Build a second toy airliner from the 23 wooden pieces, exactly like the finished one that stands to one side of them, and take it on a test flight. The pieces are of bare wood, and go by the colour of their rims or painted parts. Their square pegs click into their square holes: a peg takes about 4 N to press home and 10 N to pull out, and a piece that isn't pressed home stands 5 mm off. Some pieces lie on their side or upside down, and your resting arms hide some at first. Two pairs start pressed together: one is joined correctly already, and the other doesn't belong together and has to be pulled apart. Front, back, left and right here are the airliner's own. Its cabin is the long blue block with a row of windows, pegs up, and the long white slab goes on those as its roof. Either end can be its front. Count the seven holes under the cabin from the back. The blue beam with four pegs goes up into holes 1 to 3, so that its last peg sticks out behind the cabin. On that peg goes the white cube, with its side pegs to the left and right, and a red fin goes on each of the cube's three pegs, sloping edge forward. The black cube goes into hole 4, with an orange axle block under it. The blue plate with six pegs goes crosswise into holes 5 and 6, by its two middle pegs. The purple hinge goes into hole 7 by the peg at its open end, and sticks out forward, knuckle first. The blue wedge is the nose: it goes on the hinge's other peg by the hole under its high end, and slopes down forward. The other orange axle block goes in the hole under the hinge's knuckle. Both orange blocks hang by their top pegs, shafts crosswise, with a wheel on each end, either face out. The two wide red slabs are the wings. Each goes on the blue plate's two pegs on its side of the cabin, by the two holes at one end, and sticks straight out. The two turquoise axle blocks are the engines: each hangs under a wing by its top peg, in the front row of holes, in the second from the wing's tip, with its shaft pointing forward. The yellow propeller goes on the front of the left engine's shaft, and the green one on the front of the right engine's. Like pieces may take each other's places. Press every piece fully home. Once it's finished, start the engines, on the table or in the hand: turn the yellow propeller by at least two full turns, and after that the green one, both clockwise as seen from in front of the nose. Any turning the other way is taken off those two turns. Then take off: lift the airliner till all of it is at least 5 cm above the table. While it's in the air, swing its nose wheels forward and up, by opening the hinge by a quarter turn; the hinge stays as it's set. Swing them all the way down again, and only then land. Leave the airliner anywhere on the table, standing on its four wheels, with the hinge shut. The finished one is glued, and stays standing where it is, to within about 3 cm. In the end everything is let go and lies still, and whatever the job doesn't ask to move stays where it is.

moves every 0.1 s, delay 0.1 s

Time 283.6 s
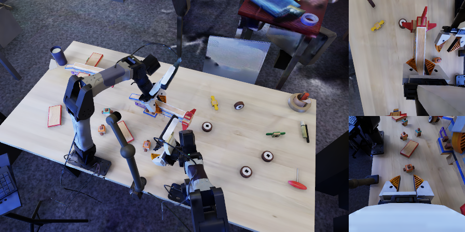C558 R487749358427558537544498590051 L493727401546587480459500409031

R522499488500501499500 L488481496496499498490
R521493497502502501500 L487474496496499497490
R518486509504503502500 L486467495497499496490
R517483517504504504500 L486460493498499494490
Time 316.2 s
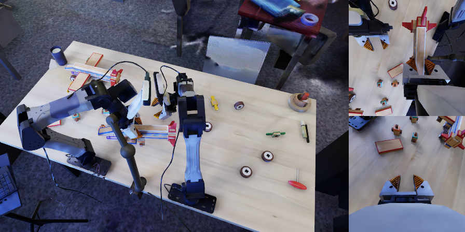C558 R482751415426567498481482596051 L471717364544589490507485401031

L480495493492474514490
L479498495492473514490
L478498497493472514490
L478500499494471513490
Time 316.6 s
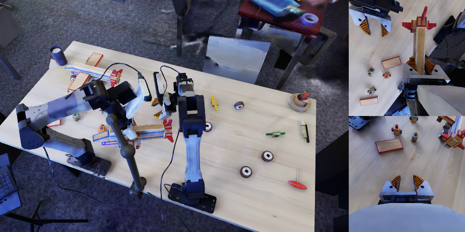C558 R482751415426567498481482596051 L467716363536593492532480407031

L478500499496471513490
L478500501497471512490
L477500502498471511490
L476500505499470510490
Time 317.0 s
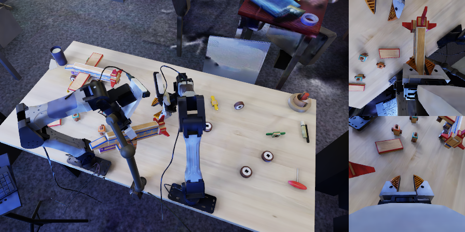C558 R482751415426567498481482596051 L463718363528596495557479421031

L475501505499470510490
L473502506500471510490
L472505507500470511490
L470507508501470511490
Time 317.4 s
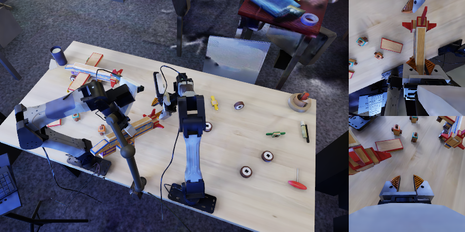C558 R482751415426567498481482596051 L459718364524597500577481440031

L469508508501470511490
L467507510502469511490
L467506512503469510490
L467506514504469510490
